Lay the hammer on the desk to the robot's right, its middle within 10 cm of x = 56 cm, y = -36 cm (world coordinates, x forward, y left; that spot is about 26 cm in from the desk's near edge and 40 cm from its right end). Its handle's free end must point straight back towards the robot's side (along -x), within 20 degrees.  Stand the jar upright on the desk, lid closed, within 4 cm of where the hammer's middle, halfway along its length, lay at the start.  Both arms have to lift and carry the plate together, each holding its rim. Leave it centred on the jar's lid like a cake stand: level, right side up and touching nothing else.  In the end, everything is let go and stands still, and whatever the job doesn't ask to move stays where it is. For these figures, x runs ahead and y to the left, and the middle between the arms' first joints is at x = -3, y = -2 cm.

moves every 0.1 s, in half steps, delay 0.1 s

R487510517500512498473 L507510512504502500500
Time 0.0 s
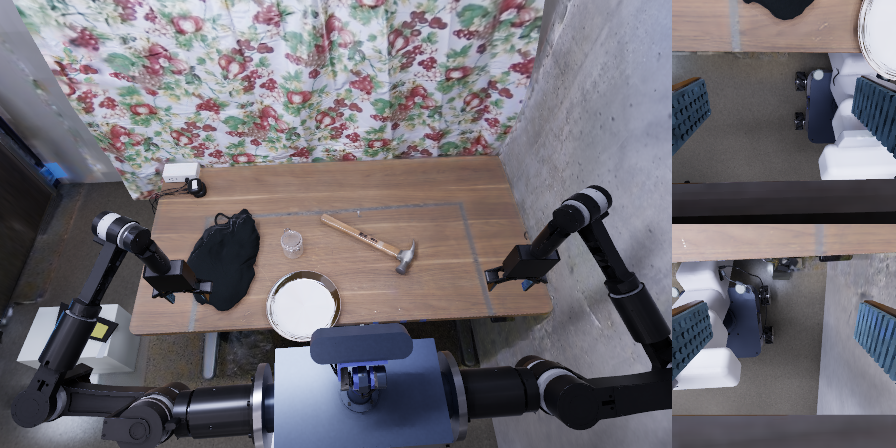C558 R613761357499600501600501501085 L396772355501600503600499507086

R478522531498526498473 L516520525506502500500
R461536548496538496481 L526532538510506499500
R446548561496548496500 L533542546514508499500
R436556568498552496505 L541548557518508499500
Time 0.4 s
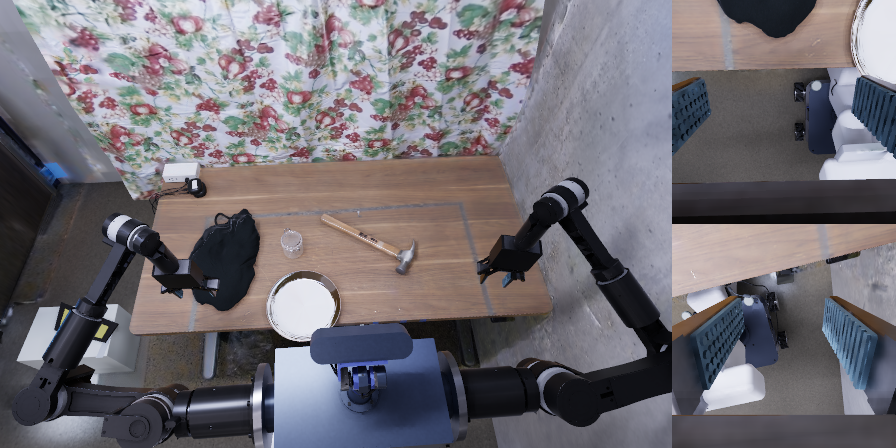C558 R605766366500600500597500477054 L401777362501600510600498503086

R432558570500554494500 L548550565520510497500
R432558568500554494500 L548552567520510497500
R434558568502554494500 L546552569520510495500
R436558570502554494500 L546552571520510495500
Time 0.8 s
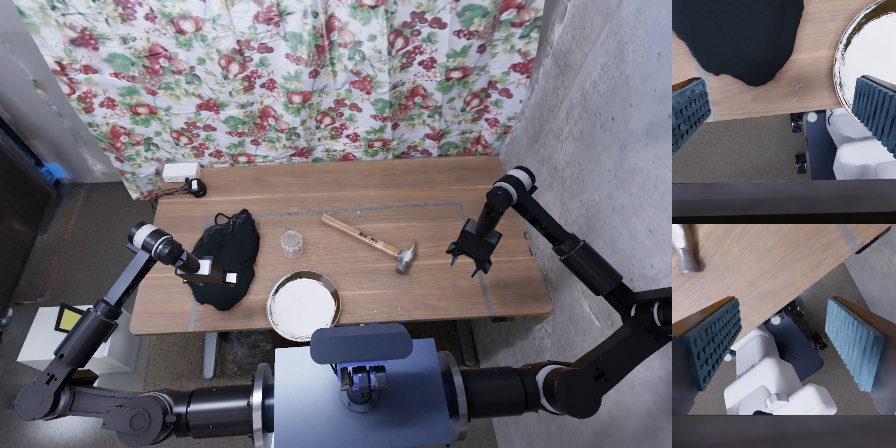C558 R590777382503600501579498439056 L410788377504597525600497495086

R436558566504554496500 L546552569520510495500
R436556564506554496500 L548556565522510495500
R438556562506554494500 L548558563524512495500
R438558562506554494500 L550558561526514494500
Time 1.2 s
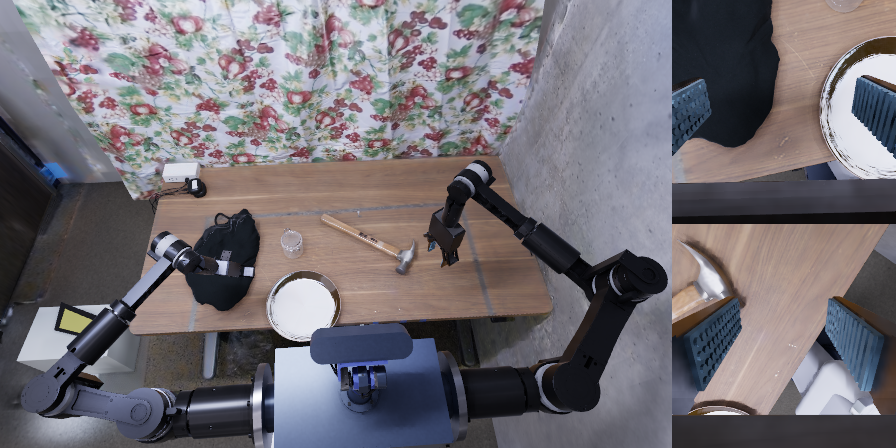C558 R576788398506600503546500411056 L421800392510591540599496485086

R438558558508554497500 L552558559528514494500
R438558558510554499500 L551554557532514494500
R438558558510554499500 L549546553535514492500
R440558556512554499500 L539536543535516492500
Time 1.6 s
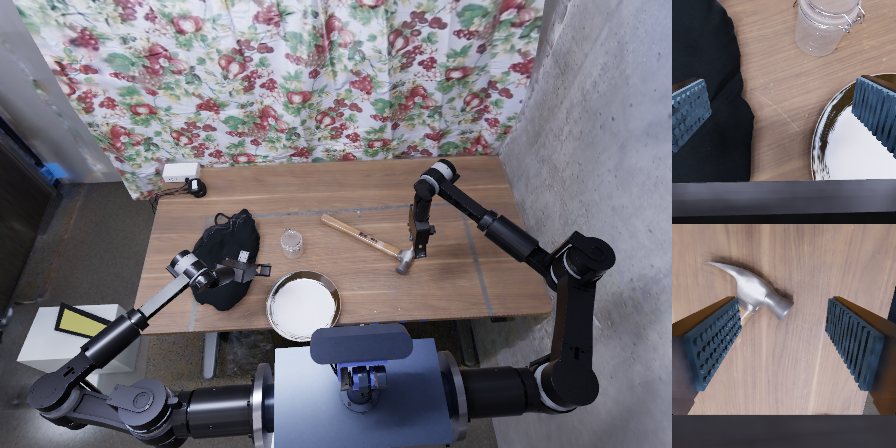C558 R560801414510599507500507400056 L434812407521576562596497471086

R441558554516552499500 L536528534535518492500
R445558551516550501500 L533526524528518494500
R451560547516548501500 L531526516522518495500
R476564531510530501500 L525526520512510497500
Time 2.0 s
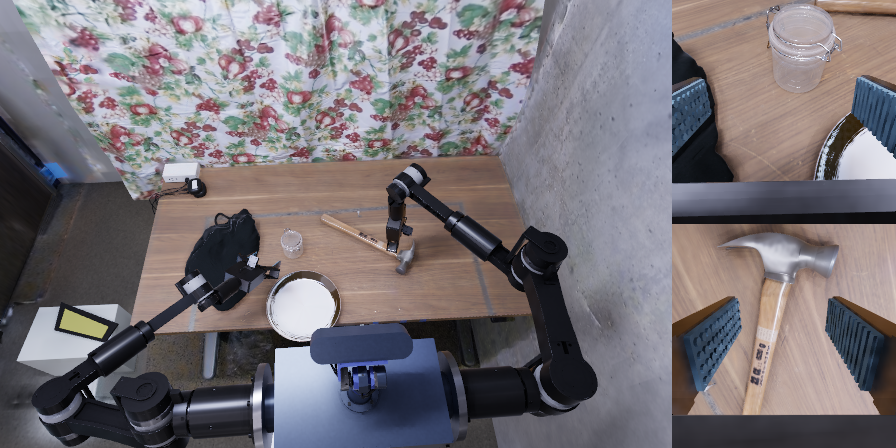C558 R549812424513598514466518408056 L441817413533561572591500459086

R495566514504512500500 L523528521504504498500
R508540504 L511514515
R506514498 L502502504
R508506498
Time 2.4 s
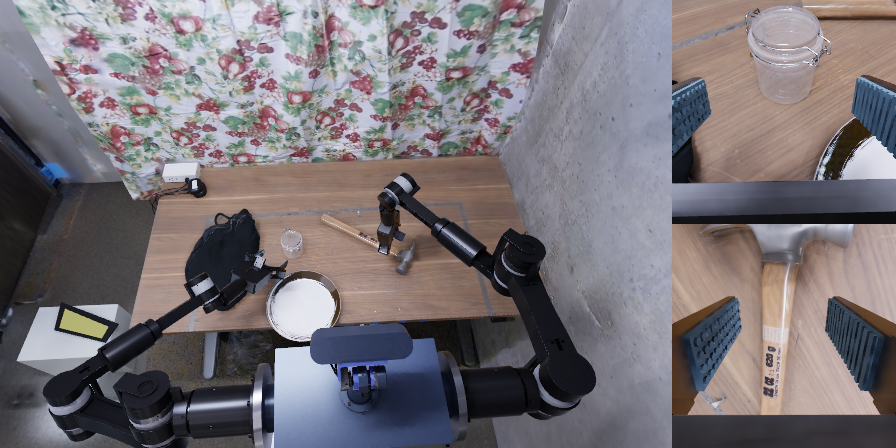C558 R546822427514598516457521412056 L445821416536557573589501455086

R508504498
R508504498 L496500500
R508504498
R506502498
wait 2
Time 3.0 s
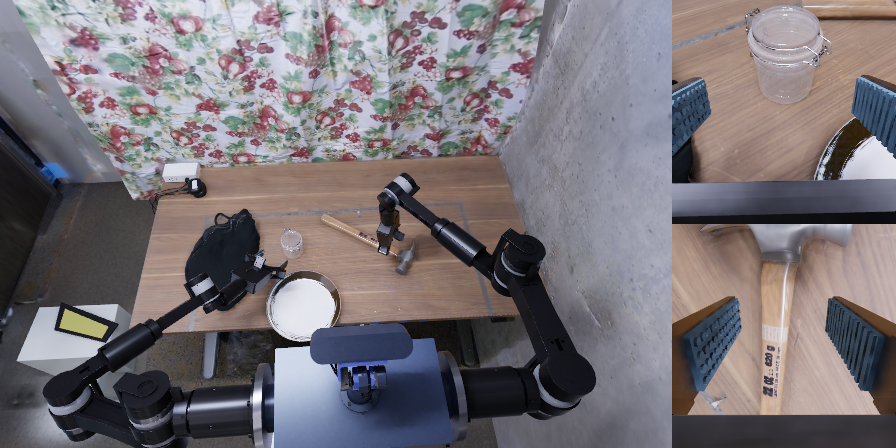C558 R547822428514598516457521412056 L445822416536557573589501455086

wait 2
R504508500 L508500502498492500500
R506514502498500500500 L516500505496482502500
R512518505498502500500 L530496506494472504500
R516522505498504500500 L536496506492466503500
R512524503 L539502512494470504500
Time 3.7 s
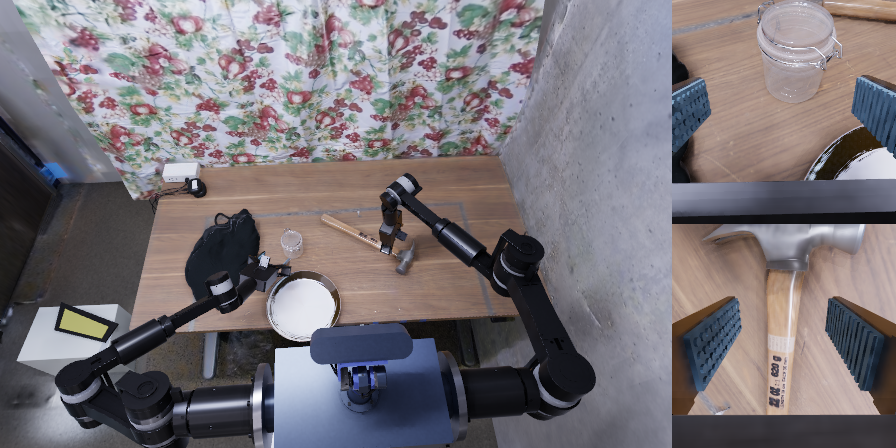C558 R549824429514598515455520413056 L448822417522562576596499473086

R512522503498504502500 L535508520494474504500
R512520503 L524520530496486502500
R510516503 L518530537
R506508500 L507520522
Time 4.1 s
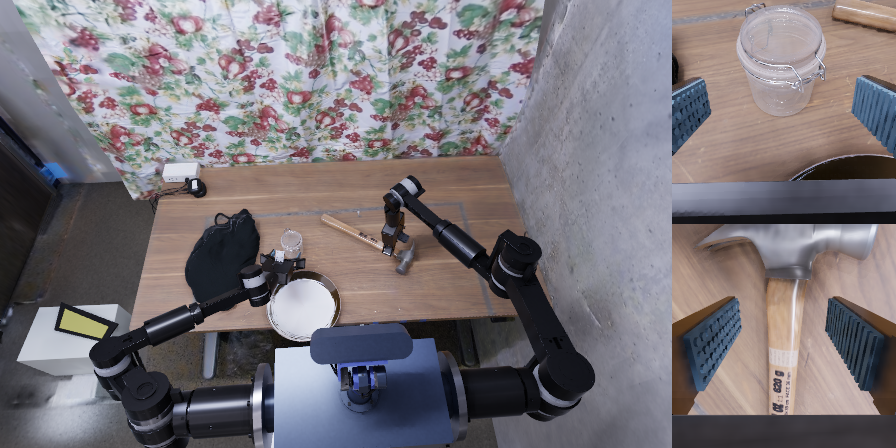C558 R551829429514598514454519413056 L454825423510564576599500487086

R500502500 L504504504
hold
hold
hold
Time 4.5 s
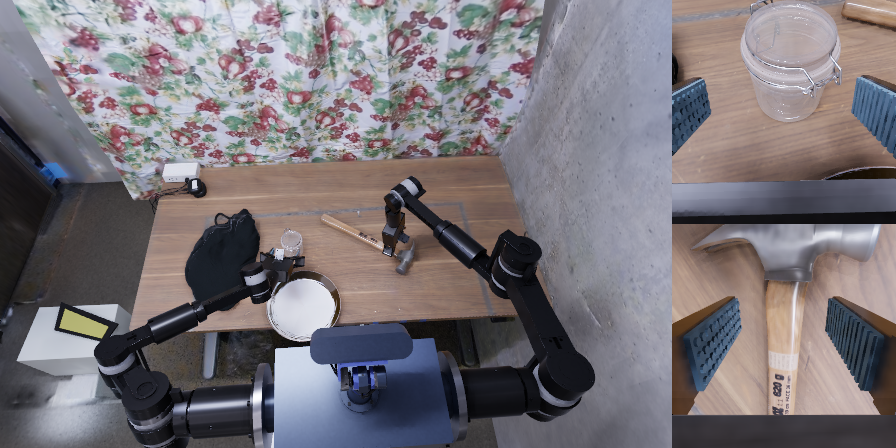C558 R552829429514598514453518413056 L453826425509564576599500488086

hold
R502522502 L509514515
R502544504 L518528529
R504552504 L516534537
R506552504 L509536543
R504540502 L508534541
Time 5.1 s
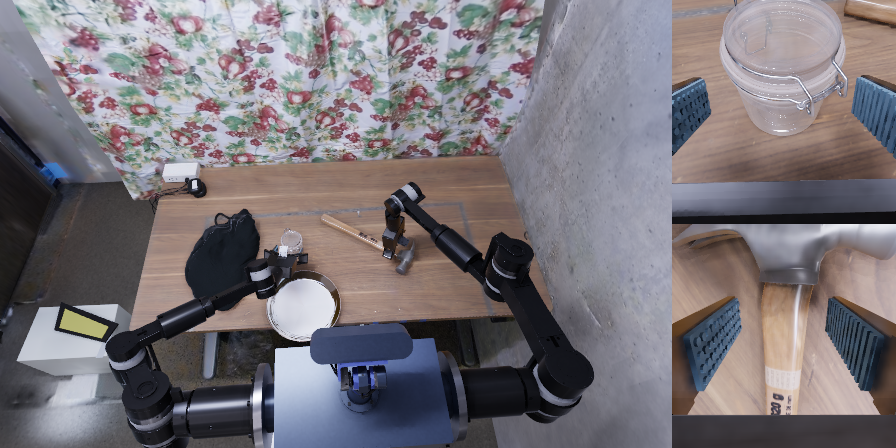C558 R553838431514598514453519413056 L456832431509564576599500488086

R502526500 L508534539
R502518502 L506528530
R502514502 L505520524
R500508500 L503508512
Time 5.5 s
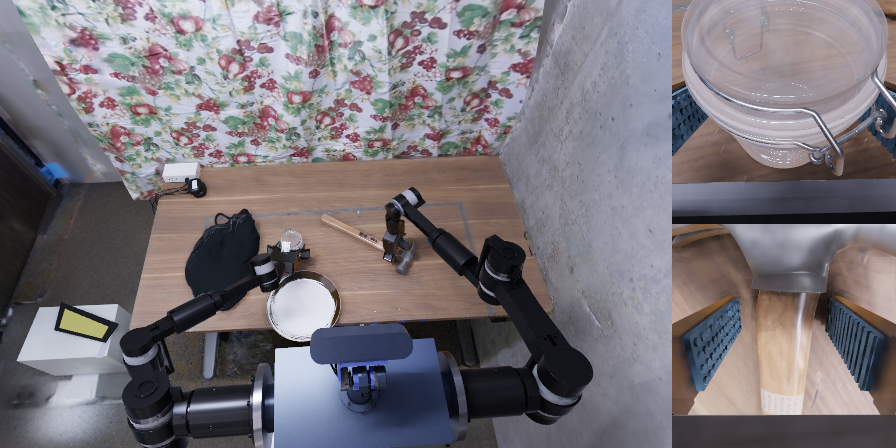C558 R554844431514598514453519414056 L457839439509564576599500488086

hold
hold
hold
R500500500500500500460 L500500500500498500460
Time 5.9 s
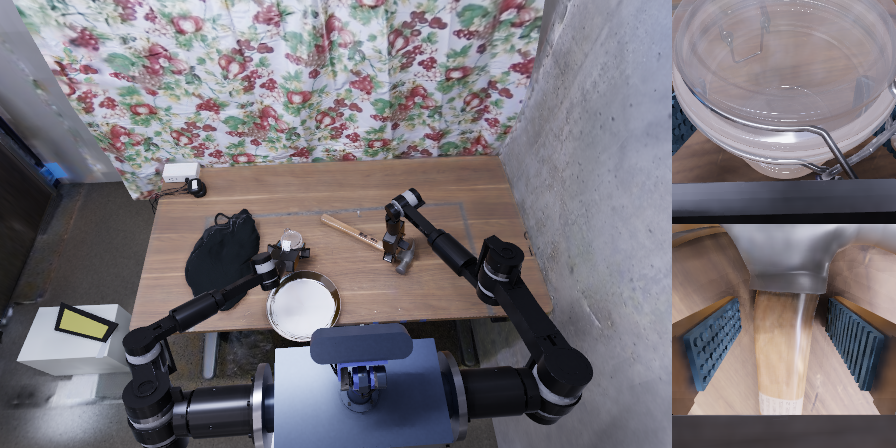C558 R554844431514598514453519414056 L457839440509564576599500488086

R500500500500500500460 L500500500500498500460
R502498504502502500460 L500500500500500500460
R500498500500500500463 L500502500500500500460
R504500500500500498463 L500500500500500500460
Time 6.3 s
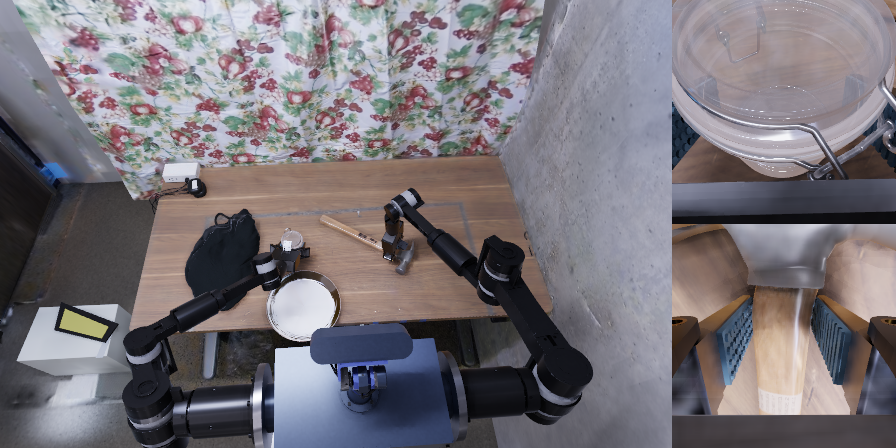C558 R553844431513598514454518413038 L458839440509564576599500488077

R502500500500500498463
R506478496 L500484500
R510454495 L500466500
R516446495 L498460500
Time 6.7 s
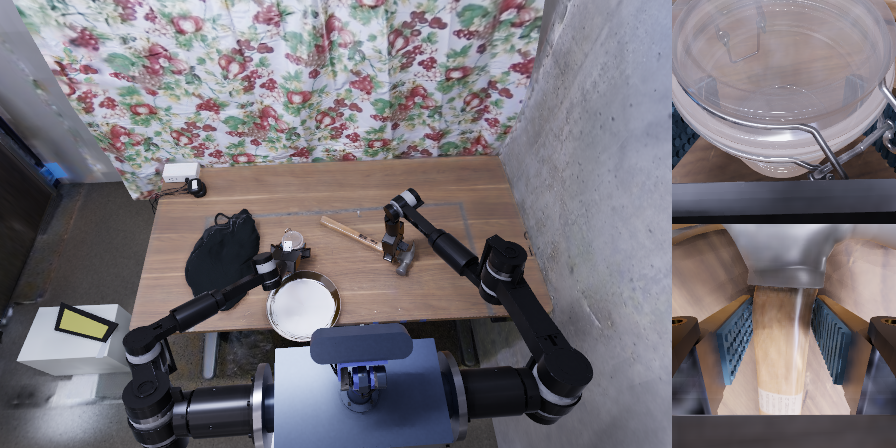C558 R554841429514598513454518413038 L458836439510565576599499488077

R518446497 L500460502
R510470499 L500476502
R504492502 L500494500
hold
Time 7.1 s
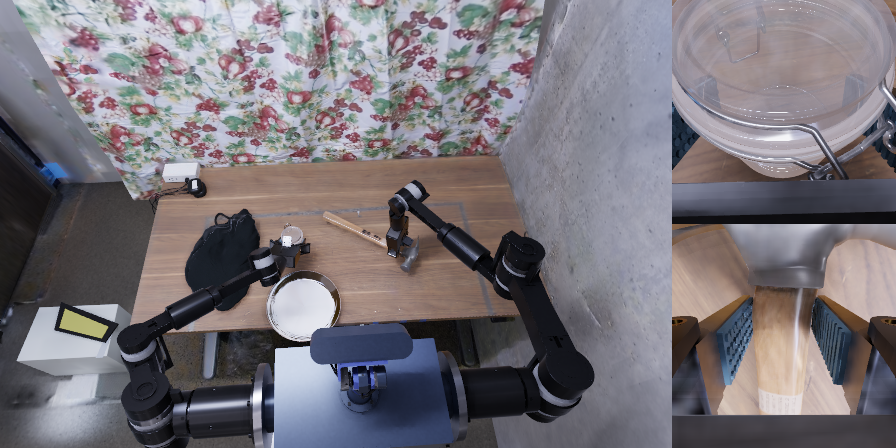C558 R556834428514598513454518413038 L458831440509564576599499488077

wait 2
R506496506500488500490
R513494511500476500490
R523492515502466498490
R529492518502456496490
